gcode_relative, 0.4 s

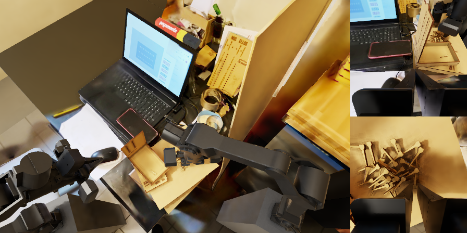R 188 -85 62, 2 3 -100, 8 -100 -3, 4. L 164 199 183, 51 -62 -60, -78 -63 0, 0. Camera 7 -29 791, 44 -1 -90, -2 -100 0

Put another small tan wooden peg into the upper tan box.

T1 G91 G1 X0.0 Y2.7 Z31.1 A0.0 B0.0 C0.0 S0.0
